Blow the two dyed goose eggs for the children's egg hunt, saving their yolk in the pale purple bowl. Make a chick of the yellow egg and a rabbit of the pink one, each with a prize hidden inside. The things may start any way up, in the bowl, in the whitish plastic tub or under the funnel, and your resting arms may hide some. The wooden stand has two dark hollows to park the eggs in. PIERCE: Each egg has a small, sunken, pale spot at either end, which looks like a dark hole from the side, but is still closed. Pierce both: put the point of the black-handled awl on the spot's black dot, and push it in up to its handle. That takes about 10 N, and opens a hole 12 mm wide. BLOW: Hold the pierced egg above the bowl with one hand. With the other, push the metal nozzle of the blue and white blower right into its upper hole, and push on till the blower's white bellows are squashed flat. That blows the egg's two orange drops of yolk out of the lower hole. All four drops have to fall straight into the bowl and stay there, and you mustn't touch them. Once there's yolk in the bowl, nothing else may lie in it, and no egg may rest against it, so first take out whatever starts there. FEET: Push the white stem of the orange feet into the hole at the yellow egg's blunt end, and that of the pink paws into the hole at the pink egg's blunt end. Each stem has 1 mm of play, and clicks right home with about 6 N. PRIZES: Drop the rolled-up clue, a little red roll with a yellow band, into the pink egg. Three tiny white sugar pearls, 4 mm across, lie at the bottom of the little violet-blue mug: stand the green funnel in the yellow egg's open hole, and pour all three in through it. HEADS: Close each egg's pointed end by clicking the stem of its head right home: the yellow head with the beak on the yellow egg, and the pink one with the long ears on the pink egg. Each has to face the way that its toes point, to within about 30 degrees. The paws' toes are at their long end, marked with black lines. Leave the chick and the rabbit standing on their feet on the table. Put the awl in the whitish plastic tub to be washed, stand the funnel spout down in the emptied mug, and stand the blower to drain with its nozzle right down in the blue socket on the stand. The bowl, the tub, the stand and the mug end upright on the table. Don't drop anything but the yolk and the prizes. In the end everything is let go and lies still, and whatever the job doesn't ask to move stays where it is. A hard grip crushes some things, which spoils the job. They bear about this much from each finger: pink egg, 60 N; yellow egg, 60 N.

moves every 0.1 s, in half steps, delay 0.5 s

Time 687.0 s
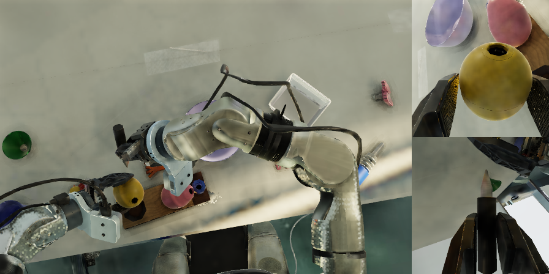C578 R462661281428570503448449431017e539630271 L464684266570559539480569430054e428634213

R518522515471532508490 L499500504582568545490
R511514508481520505490 L503498507556548529490
R508514503483518505490 L505498505556548529490
R506516501483518505490 L506498503559550527490
R506516499485516506490 L506498501553544524490
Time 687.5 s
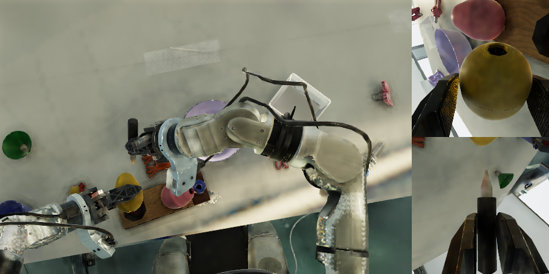C578 R467666285427568507437437455017e544635271 L463686264569561538435576497054e428633213

R501510494491510505490 L508496501530526513490
R498508490495506503490 L506498499512512504490
R496510487496504501490 L505500497504506499490
R496510485 L504498499
R494512485496502501490 L504498499
